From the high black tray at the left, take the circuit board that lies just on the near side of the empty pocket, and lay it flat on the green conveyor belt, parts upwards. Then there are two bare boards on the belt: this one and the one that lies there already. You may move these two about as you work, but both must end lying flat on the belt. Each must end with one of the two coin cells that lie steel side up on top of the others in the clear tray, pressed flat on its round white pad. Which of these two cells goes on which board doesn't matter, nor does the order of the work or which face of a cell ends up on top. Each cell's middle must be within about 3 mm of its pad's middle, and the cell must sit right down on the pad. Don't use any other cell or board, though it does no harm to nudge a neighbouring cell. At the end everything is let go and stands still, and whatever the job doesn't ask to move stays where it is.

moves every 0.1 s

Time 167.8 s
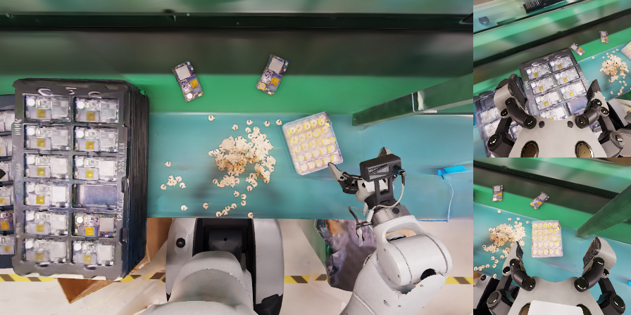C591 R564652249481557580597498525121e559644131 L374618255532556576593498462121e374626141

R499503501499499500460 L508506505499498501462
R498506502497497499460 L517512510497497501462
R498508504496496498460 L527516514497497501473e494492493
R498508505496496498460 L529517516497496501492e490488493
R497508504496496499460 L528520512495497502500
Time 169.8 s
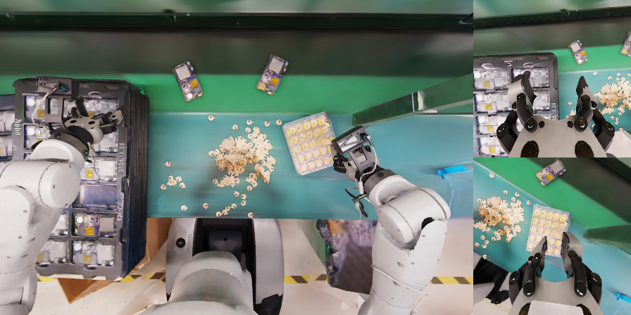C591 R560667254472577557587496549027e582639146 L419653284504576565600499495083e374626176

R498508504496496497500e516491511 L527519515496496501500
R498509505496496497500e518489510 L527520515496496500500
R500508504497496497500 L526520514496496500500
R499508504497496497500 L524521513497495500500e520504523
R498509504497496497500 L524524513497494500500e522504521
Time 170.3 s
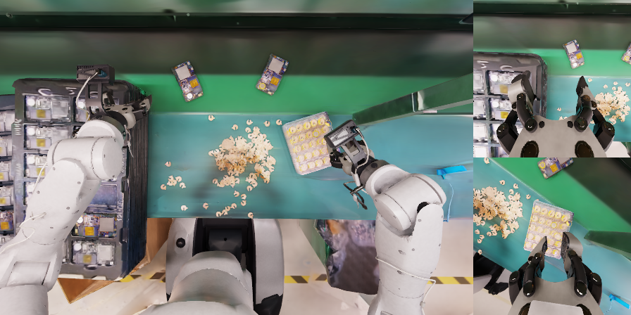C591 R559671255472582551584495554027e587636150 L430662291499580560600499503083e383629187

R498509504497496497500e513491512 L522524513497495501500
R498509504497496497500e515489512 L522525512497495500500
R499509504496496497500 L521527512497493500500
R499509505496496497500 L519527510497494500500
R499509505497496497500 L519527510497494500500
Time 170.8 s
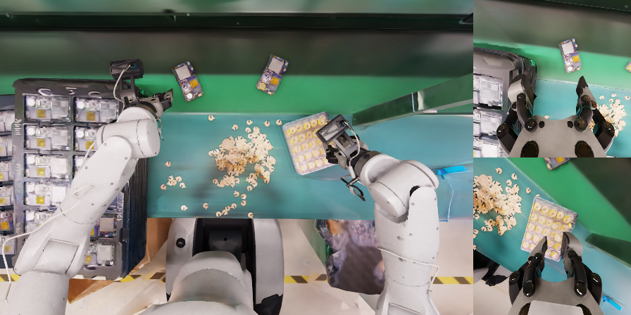C591 R558676257473586543579495561027e591633157 L440677297492583555599500515083e398633195

R498509505497496497500e508493513 L517529510497493500500e539511504
R498510504497496497500e509491513 L517529509498493500500e541511501
R499510505497496496500 L517531507497493499500
R499512505497496496500 L515533507497492500500
R498511505497497497500 L515529508498493500500e541502503
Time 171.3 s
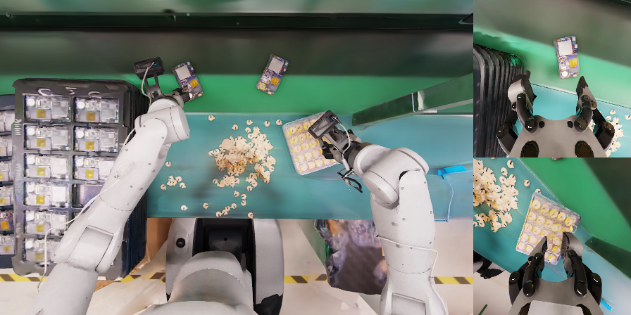C591 R558681259475590536574494567027e593631163 L448691302484585551596501527083e416635198

R497512504498498498500 L515528507498493499500e542500502
R496512504e503496508 L515528505497493498500
R496512503499498499500e504495506 L512524504497494499500
R501510502 L509517505498496500500
R500506502 L506511503499497500500
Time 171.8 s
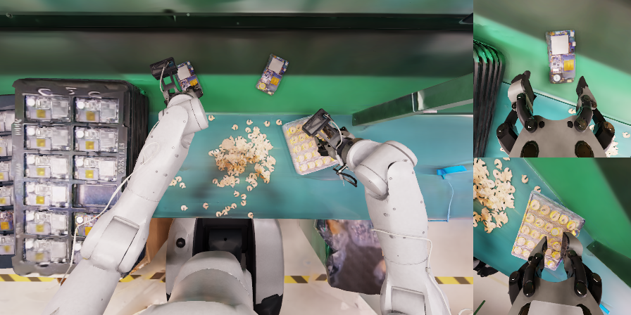C591 R557686260476591534572493569027e593630166 L453703305481586547593501536083e431633200

R499505501 L505509502499497500500e517495503
R498504501 L504509503e517494503
R499504501 L506509502499498499500
R499504501 L503507502
R499504501 L503505501499498499500
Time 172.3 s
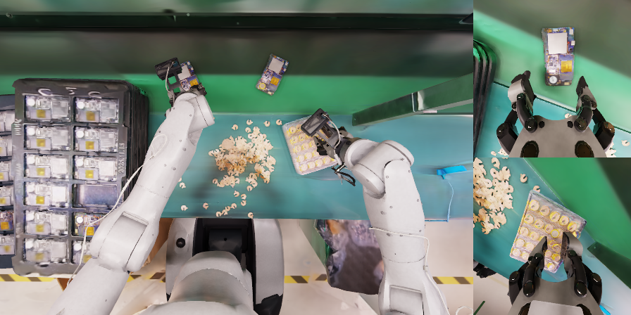C591 R556688261476591534572493569027e593631167 L455707306479587545592501539083e437630202

R499503500e503497502 L502504501
R499502500e503497502 L503504502
R501503500 L503505502500499500500
R500502501 L503504501
L502502500
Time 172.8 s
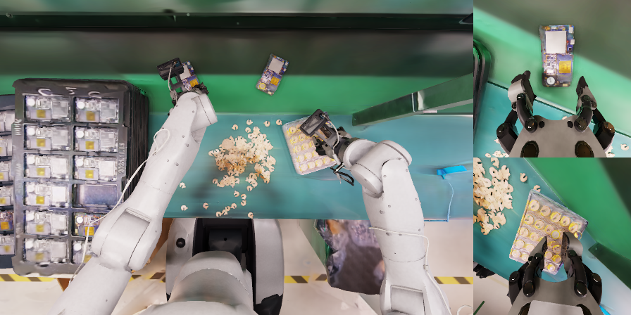C591 R556689261476591534572493569027e593630167 L456709306479587545591501541083e440628204

hold
hold
hold
R500503501
R501505502
R501505501
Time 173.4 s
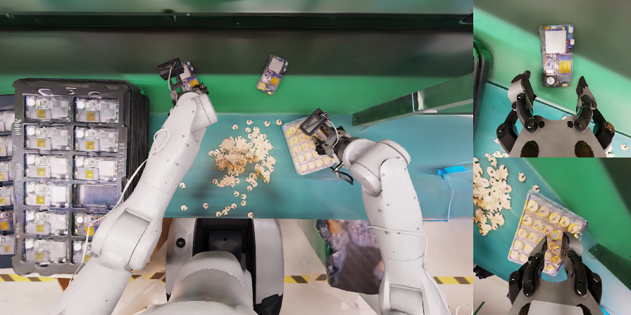C591 R556690261476591534572493569027e593631167 L456709306479587545591501541083e440628204

R500505501
R500506501
R500505501
R500505500
R500506500
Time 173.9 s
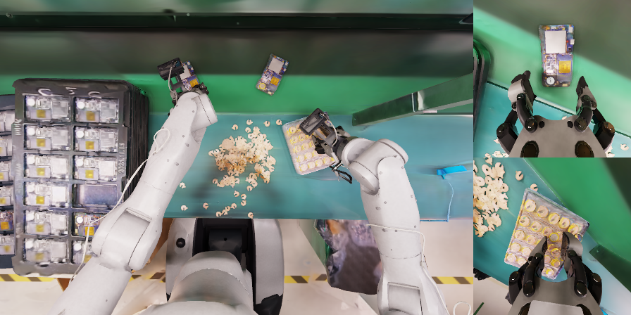C591 R556693262476591534572493569027e592631168 L456709306479587545591501541083e440628204

R500505500
R499504499
R499502500
R499502500
R500502500
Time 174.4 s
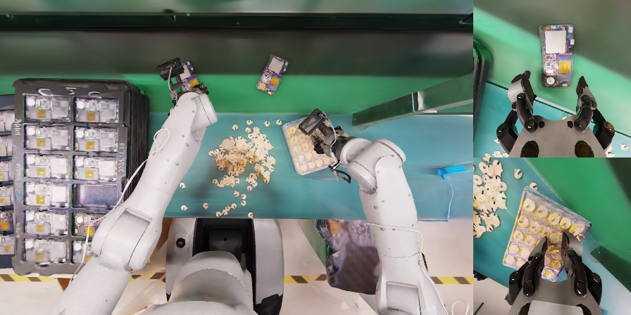C591 R556694262476591534572493569027e592632168 L456709306479587545591501541083e440628204

R500502500
R500502500
R499502500
R499502500
R500503499
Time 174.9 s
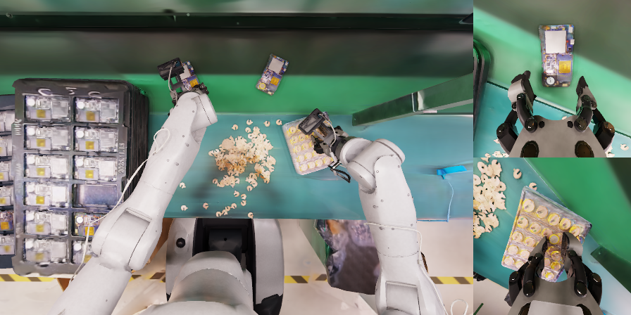C591 R556695262476591534572493569027e591632168 L456709306479587545591501541083e440628204

R500500500
hold
hold
hold
hold
R500501500
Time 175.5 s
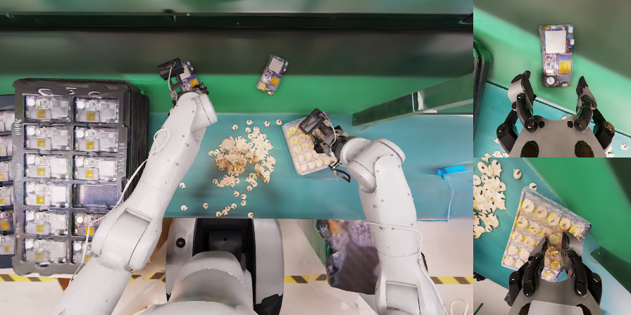C591 R556695262476591534572493569027e591632168 L456709306479587545591501541083e440628204

R500501500500500500482
R500501500500500500482
R500501500500500500489
R500501500500500500491
R500501500500500500491
R500500500500500500491
R500496500
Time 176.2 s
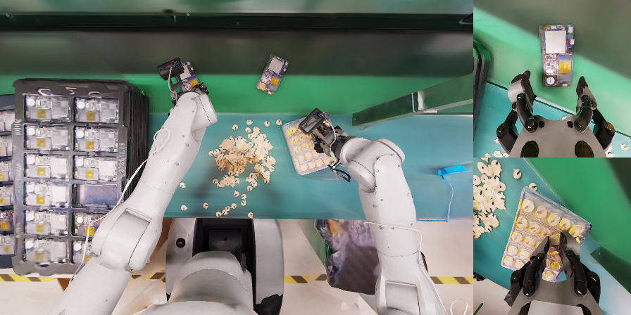C591 R556695262476591534572493569019e591632168 L456709306479587545591501541083e440628204

R500492500
R500484500
R501478502
R501484502
R501492503
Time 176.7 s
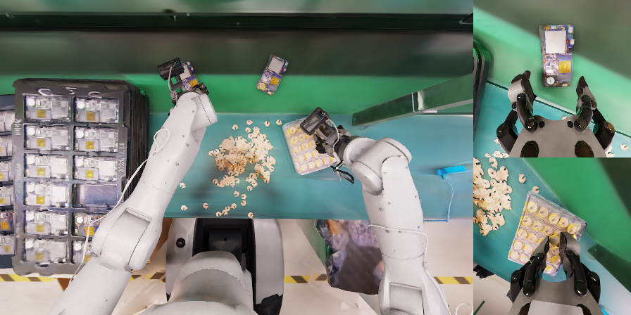C591 R556690262476591534572494569019e593631168 L456709306479587545591501541083e440628204

R501497501
R501498501
R501498501
R501498501
R500498501
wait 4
L501501499499500500500
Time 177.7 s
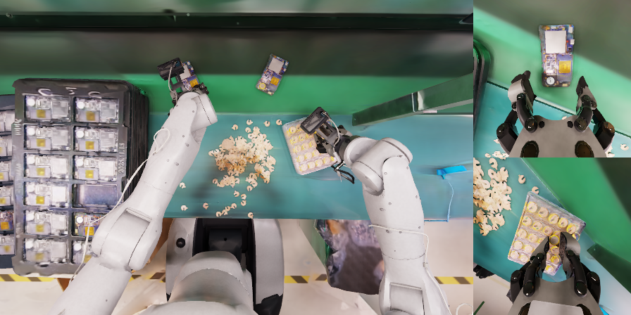C591 R556689262476591534572493569019e593631168 L456709306479587544591501541083e440628204

L502503498
L503504498498500499500
L504504498
L503503499498501499500
L504503498
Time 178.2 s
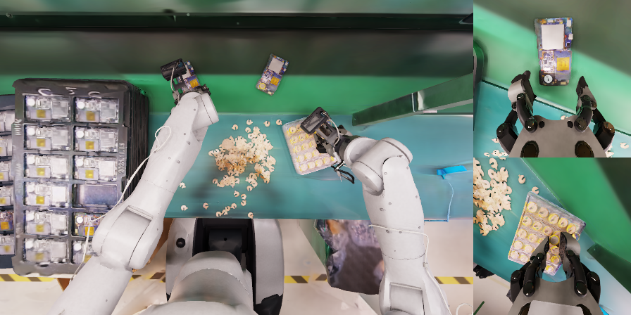C591 R556689262476591534572493569019e593631168 L458711305480588542592501540083e441626206

L501504498
L502505498499500500500
L501505499
L501505500
L500505500
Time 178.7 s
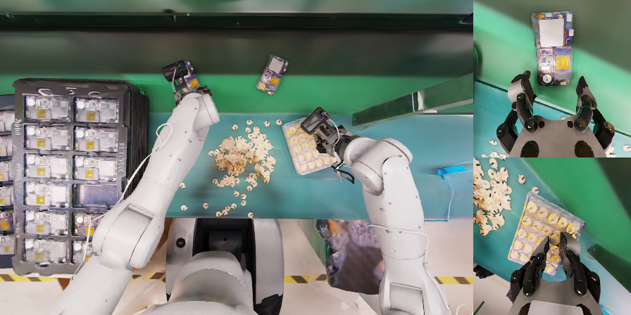C591 R556689262476591534572493569019e593631168 L458714305481589541592502540083e442625207

L500505500
L500504500
L500503500
L500502500
L500502500
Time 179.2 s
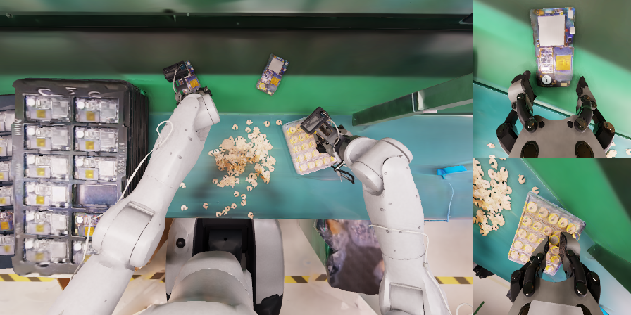C591 R556689262476591534572493569019e593631168 L458715305480589541592502540083e443623208

L500502500
L500502500
L500502500
L500500500
hold
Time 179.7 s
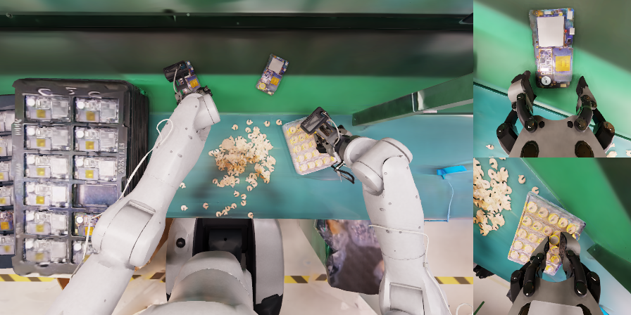C591 R556689262476591534572493569019e593631168 L459715305481589542592501540083e444622209

hold
hold
L499499500
L499498500
L499498501501500500467
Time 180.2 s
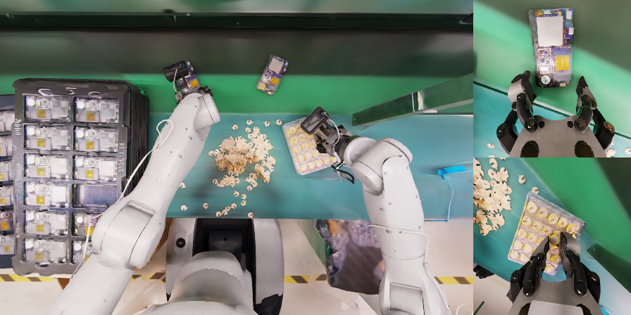C591 R556689262476591534572493569019e593631168 L459715305481589542592501540078e443622209

L499500500501500500467
L500501499500500500477
L501501499499500500486
L501501499499500500486
L501501499500500500486
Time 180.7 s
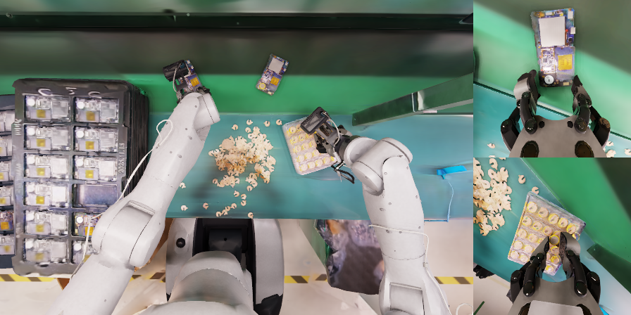C591 R556689262476591534572493569019e593631168 L458714306480589542592502540064e443622209

L507497498
L513493497
L518493498
L517494500
L516498500
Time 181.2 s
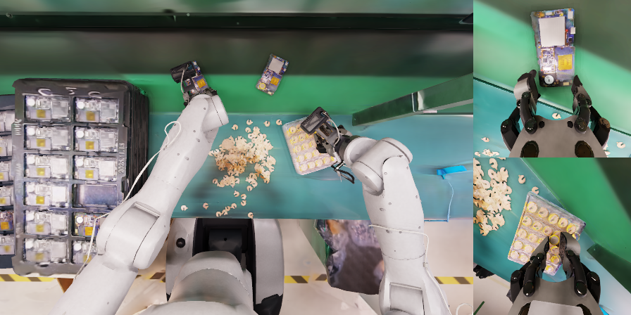C591 R556689262476591534572493569019e593631168 L465713304480589542592501540064e446621209

L515500500
L510502500
L504502501
L500502501499500501519
L500500502499500501519
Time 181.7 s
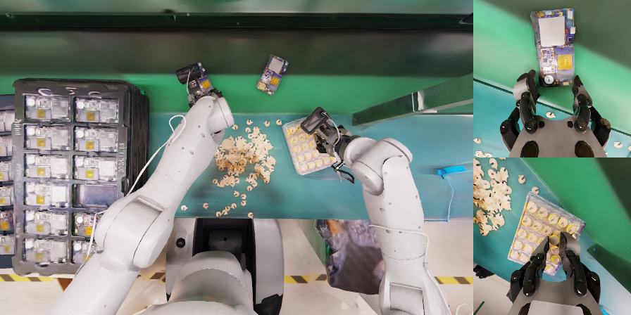C591 R556689262476591534572493569019e593631168 L468715304481589542592501539073e450613213

L500500502499500501515
hold
hold
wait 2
L500488501
L500475501
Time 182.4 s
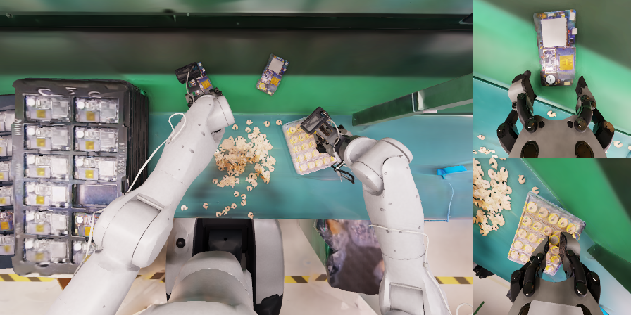C591 R556689262476591534572493569019e593631168 L467713304480589541592502540082e450610214

L502478502e510445523
L501487498e506468512
L500496498
hold
hold
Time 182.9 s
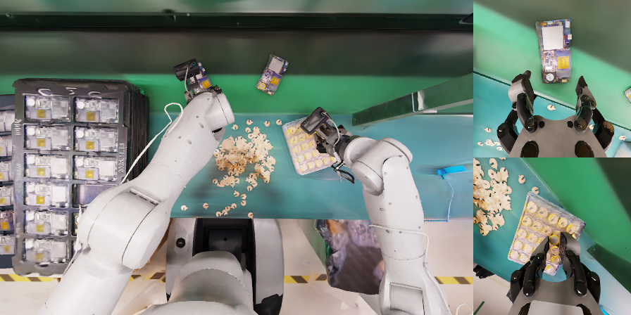C591 R556689262476591534572493569019e593631168 L468708304480589541592502540082e453597220

hold
hold
L500480500
L500460500
L501466504
L501486503
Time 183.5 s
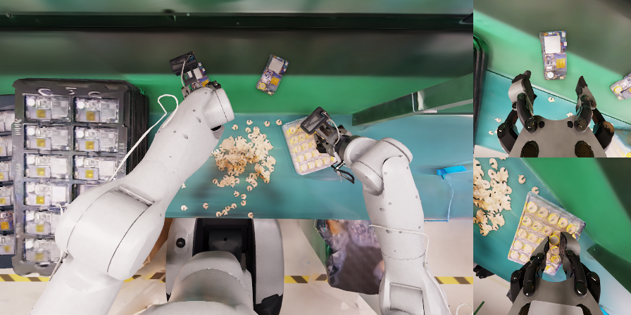C591 R556689262476591534572493569019e593631168 L468698305480589542592502539082e454585222

L500501498
hold
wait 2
L501500500e500500500
L502501502e499503500
L504501506501501499500e499506500
